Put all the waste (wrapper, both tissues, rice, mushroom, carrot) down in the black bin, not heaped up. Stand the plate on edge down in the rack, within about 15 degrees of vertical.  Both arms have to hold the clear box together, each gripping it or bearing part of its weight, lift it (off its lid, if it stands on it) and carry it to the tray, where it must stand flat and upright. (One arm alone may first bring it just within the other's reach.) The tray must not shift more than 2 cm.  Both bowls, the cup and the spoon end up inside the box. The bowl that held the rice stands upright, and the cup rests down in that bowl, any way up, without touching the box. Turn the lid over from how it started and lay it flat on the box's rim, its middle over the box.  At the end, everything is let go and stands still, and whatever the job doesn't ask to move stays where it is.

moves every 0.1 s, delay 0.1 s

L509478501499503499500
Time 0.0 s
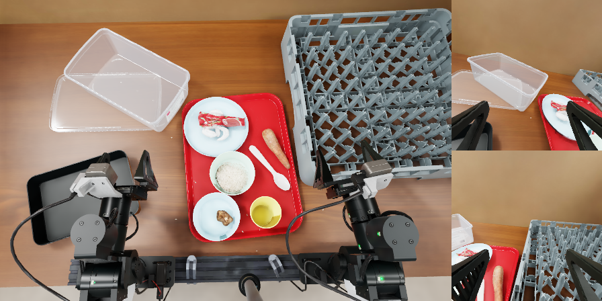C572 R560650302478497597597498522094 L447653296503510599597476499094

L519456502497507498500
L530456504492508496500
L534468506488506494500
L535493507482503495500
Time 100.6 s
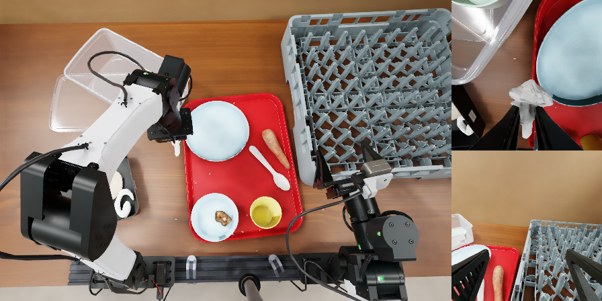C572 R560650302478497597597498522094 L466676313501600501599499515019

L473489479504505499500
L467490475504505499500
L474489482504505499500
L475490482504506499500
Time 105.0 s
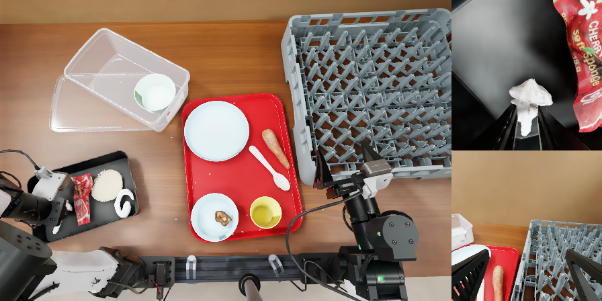C572 R560650302478497597597498522094 L392698267500600498599500490032

L505500502
L505500502
L505500502
L505500502
L505500502
L504500502
L505500502
L503499503
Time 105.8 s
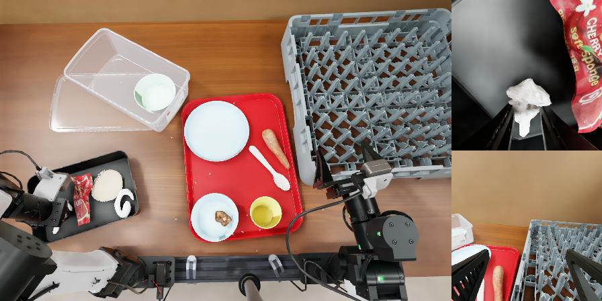C572 R560650302478497597597498522094 L392698267500600498599500490032

L503499503
L503499503
L503499503
L503499503
L503499503
L503499503
L503499503
L503499503
L502500502
hold
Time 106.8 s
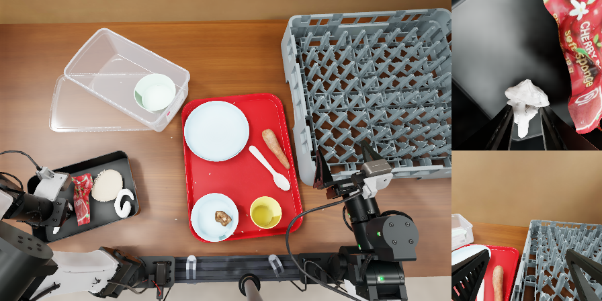C572 R560650302478497597597498522094 L393698267501600499600499490032

hold
hold
L501477511503500503500
L502454521506500506500
L513439530505494506500
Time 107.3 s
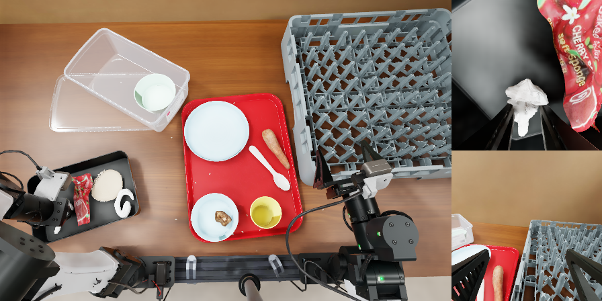C572 R560650302478497597597498522094 L396694268502600500599498490032

L518436537505488505500
L525451531503484502521
L526464524502483501521
L526470520501483500510
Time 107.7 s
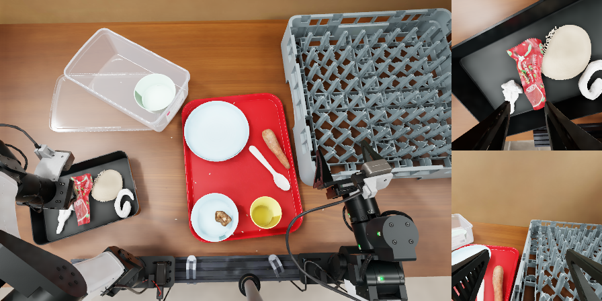C572 R560650302478497597597498522094 L406678277501600502600499497052

L518475516502486501500
L518475516502486502500
L524475514501486501500
L530474515502486500500
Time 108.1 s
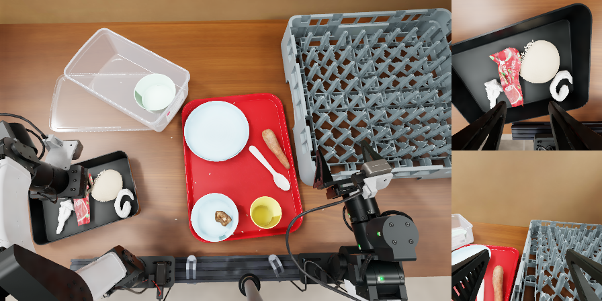C572 R560650302478497597597498522094 L416673280504600501600496508053

L522478514502487501500
L523479512502487501500
L527479510501486500500
L533477510501486499500
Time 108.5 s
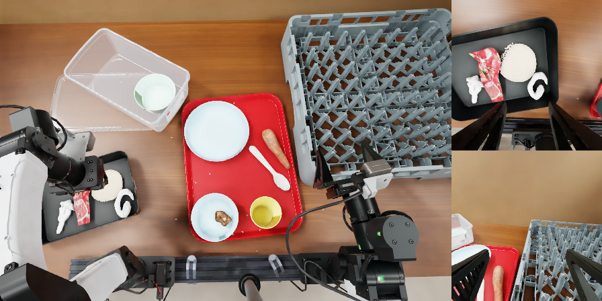C572 R560650302478497597597498522094 L427669282507600500598493518053

L525479510502487500500
L527481508502487500500
L531482505501486500500
L536480505501486499500
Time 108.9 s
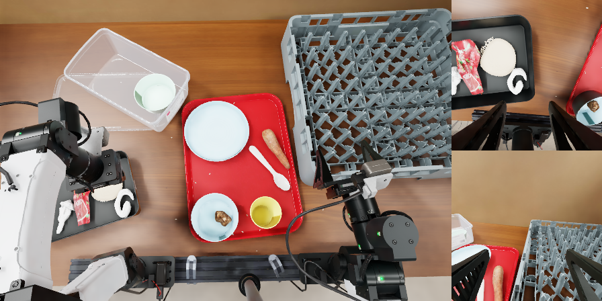C572 R560650302478497597597498522094 L439665283510600499596491526053

L527482506502487499500
L528484504502486499500
L532485500501486499500
L538484498500486498500
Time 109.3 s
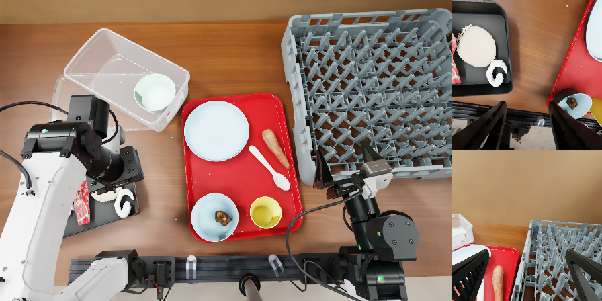C572 R560650302478497597597498522094 L451663283513599499593488535053

L528485500500486499500
L528487498500486499500
L531489494499486499500
L537489491499485498500
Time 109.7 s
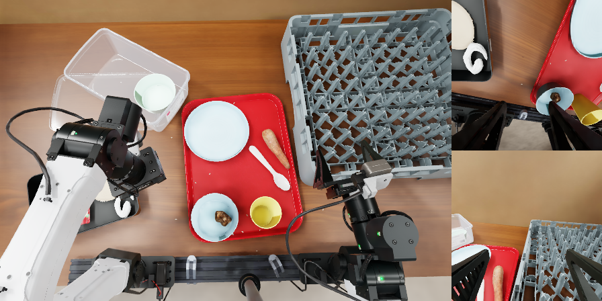C572 R560650302478497597597498522094 L463661280516599498589486544053

L529490494499486499500
L528494491498485499500
L530497488498486500500
L534499485497485499500
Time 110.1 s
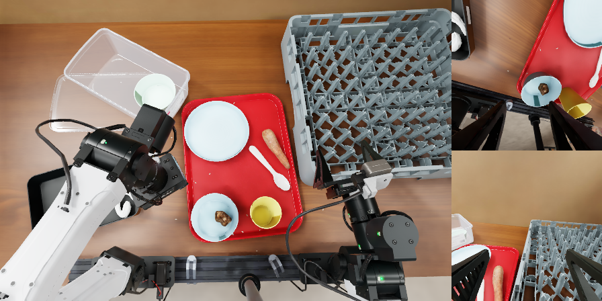C572 R560650302478497597597498522094 L475660275519598495584487553053

L526500489498486500500
L524506487496485501500
L526511486496486502500
L530515483494486503500
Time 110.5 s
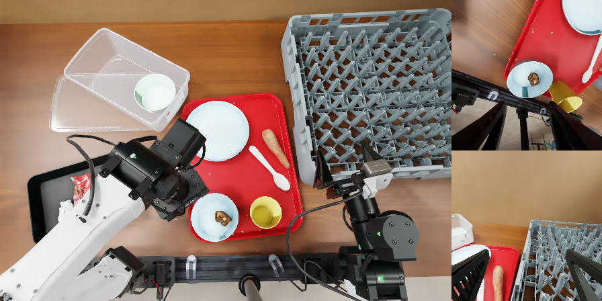C572 R560650302478497597597498522094 L486661270522597494578486561053

L522514487494487504500
L520520489495486504500
L520526490497486503500
L520529489497487503500
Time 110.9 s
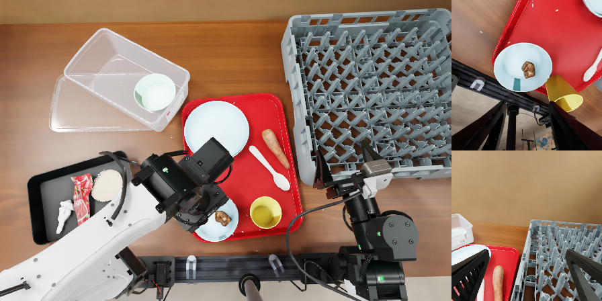C572 R560650302478497597597498522094 L495667265523597492571489569053

L515526489497488503500
L508516494498491503500
L502515501499492503500
L501516506500494503500
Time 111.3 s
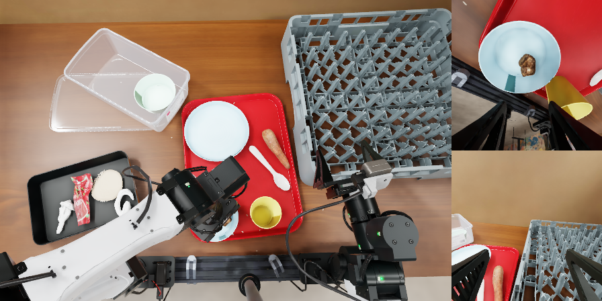C572 R560650302478497597597498522094 L500674262525596491565491576053

L499518506500495504500
L498516506500496504500
L498513506501497503500
L499511506501498503500
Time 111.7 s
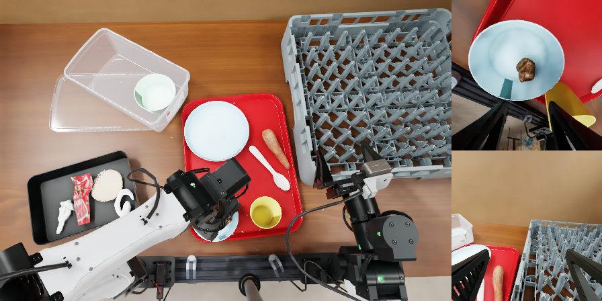C572 R560650302478497597597498522094 L501678262524597491562492578053

L498511506501498503500
L498511507501498503500
L497512507501497503500
L497509506501498503500
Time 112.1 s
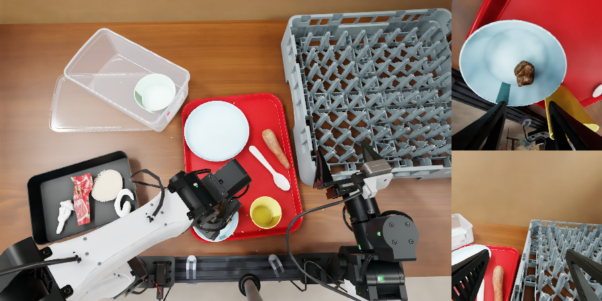C572 R560650302478497597597498522094 L501681263525596491562492578053

L496506506501498503500
L497503506502498503500
L497503506502498503500
L497503506502498503500
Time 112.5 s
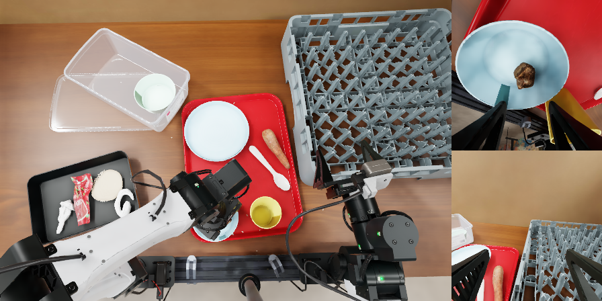C572 R560650302478497597597498522094 L501682263524597491561492579053

L497503506502499503500
L497503506502499503500
L497503506502499503500
L497503506502499503500
L497503506502499503500
L497503506502499503500
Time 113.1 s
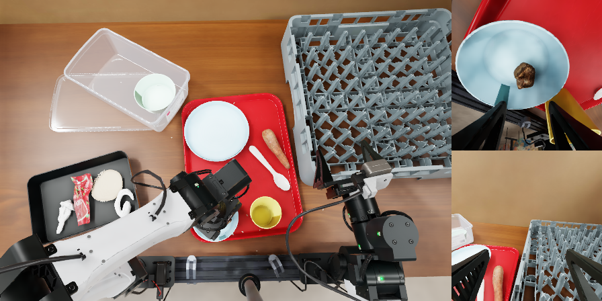C572 R560650302478497597597498522094 L501682263524597490561493579053

L497502506
L498501506
L498500505
L499500505
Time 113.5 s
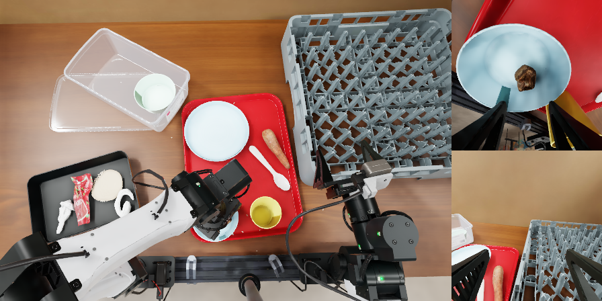C572 R560650302478497597597498522094 L501683263523597490561493579053

L499499505
L499499504
L499499504
L499499504
L499499504
L499499504
L500499504
L500499503
L501499502
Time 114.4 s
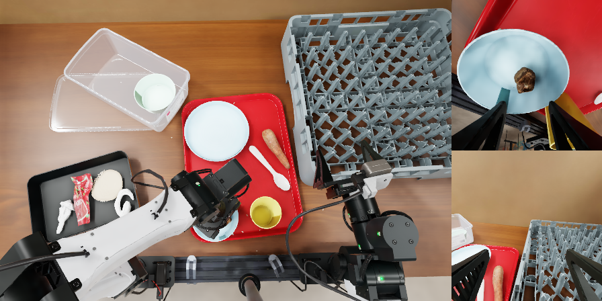C572 R560650302478497597597498522094 L500683264522597492560493579053

L501499502
L501499502
L501508501500504499500
L502516501500507499500
L499524498499507500500
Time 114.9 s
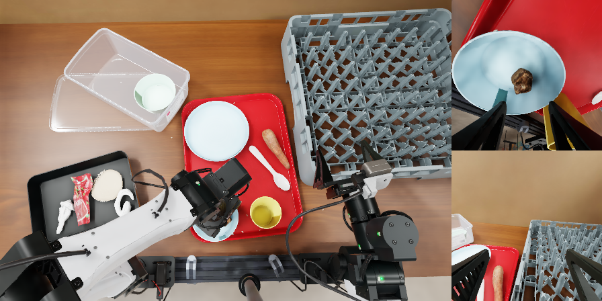C572 R560650302478497597597498522094 L502684265524597493561491579053

L496525495498506501500
L496520495498504501500
L497516496499504501500
L497514497499503500500
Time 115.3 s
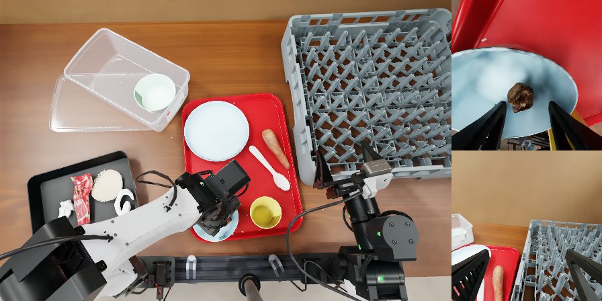C572 R560650302478497597597498522094 L501691265522597492564492577053

L497513497
L497509496
L496507495498502501500
L494506495498502502500
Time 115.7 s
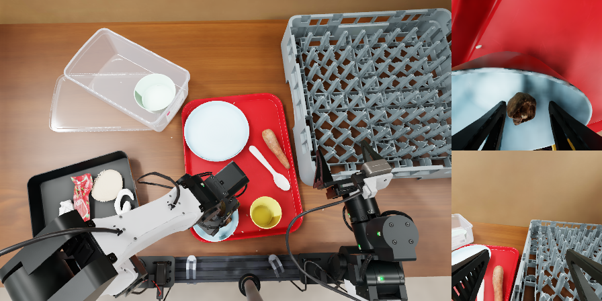C572 R560650302478497597597498522094 L500694265522597492564492576053

L495506495498502502495
L496504496499502501495
L497503496499502501491
L498502496499502501491
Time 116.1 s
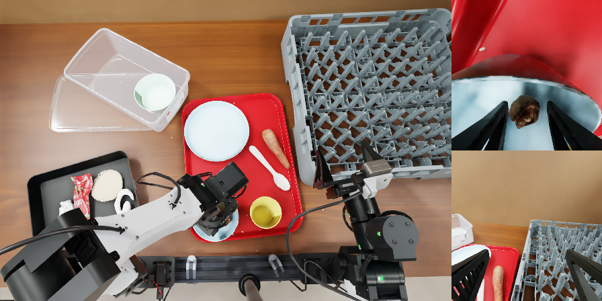C572 R560650302478497597597498522094 L500695265521597491564493577045

L498502497499502501491
L498502497499502500491
L498502497499502500491
L498502497499502500491
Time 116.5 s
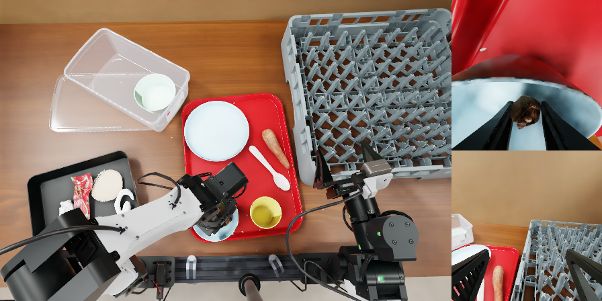C572 R560650302478497597597498522094 L500695265521597491564493576032

L498502497499502500491
L498502497499502500491
L498502497499502501495
L498502497499501501495
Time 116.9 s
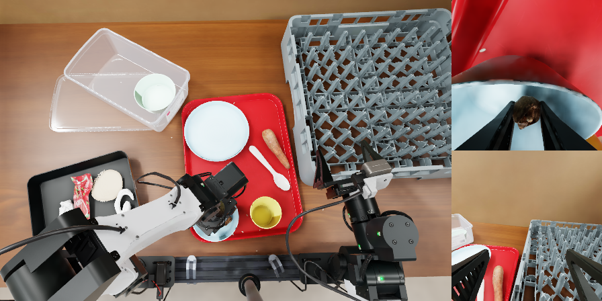C572 R560650302478497597597498522094 L500695265521597491565493576031

L501500498499501500495
L503498498499500499506
L503498498
L502498499
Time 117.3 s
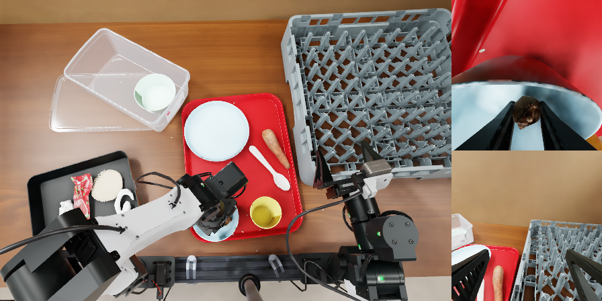C572 R560650302478497597597498522094 L500695265521597491565493576031

L502498499
L502498499
L502498499
L502498499
L502498499
L502498499
L502498499
L503498500
L502499500
L502499501
L502499500
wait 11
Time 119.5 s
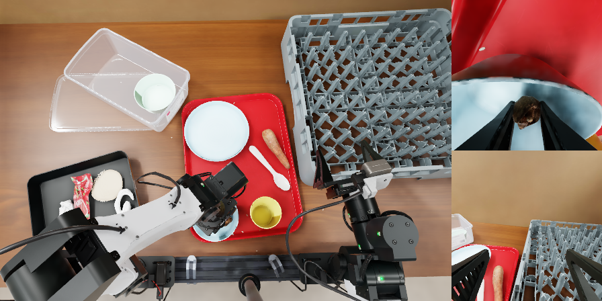C572 R560650302478497597597498522094 L500695264521597490565493576031

hold
L504475507504500496500
L507450514507500493500
L493438524508501493500
L477440531507501494500
L463461528505502498500
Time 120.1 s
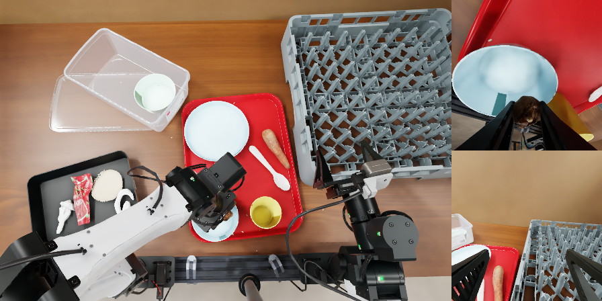C572 R560650302478497597597498522094 L496678269525597494562489578031

L464475523505504499500
L465483519504506499500
L474487514504506499500
L472489513504507499500
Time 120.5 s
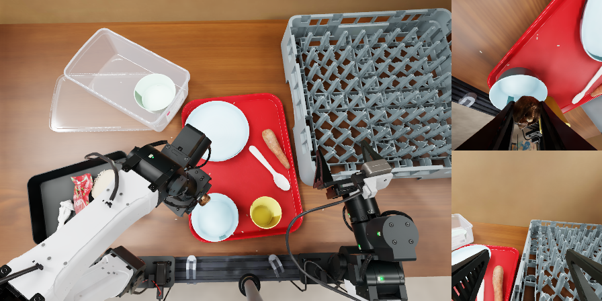C572 R560650302478497597597498522094 L484672276524597496561488579031

L467490512504506500500
L461490513504505501500
L471491511505506500500
L469495509504506500500
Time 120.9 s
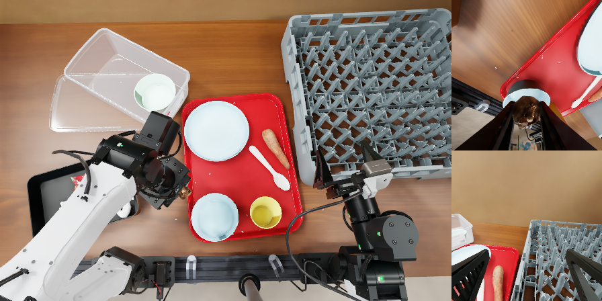C572 R560650302478497597597498522094 L473670279524597496561488579031

L464498507502506501500
L458500507501505502500
L468500506501507502500
L467502503500507502500
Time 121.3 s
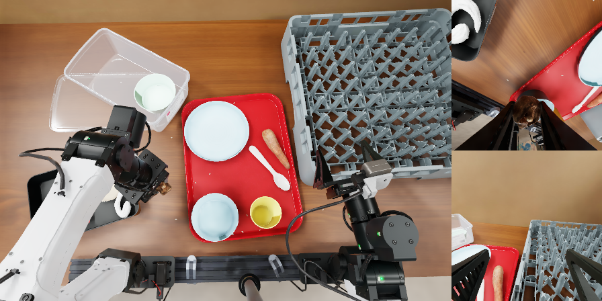C572 R560650302478497597597498522094 L461669280523597497560488579031

L462504501500506502500
L456505500500505502500
L465505500500507502500
L465507495499507503500
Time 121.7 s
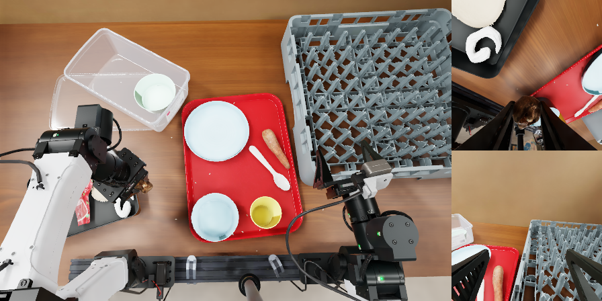C572 R560650302478497597597498522094 L450670280524597496560489579031

L462509492499507503500
L456511489498506503500
L466510489498507503500
L468514485497507502500
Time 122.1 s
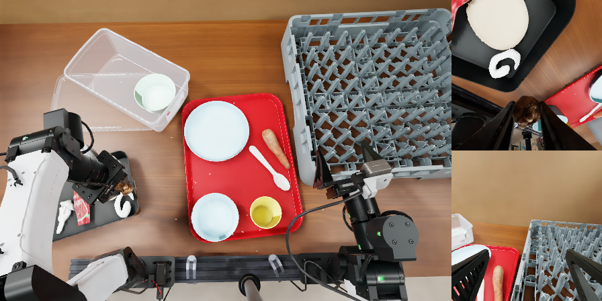C572 R560650302478497597597498522094 L438672279523597496560490579031

L467518481497506501500
L463523476496505501500
L473520479496507501500
L477524481497507501500
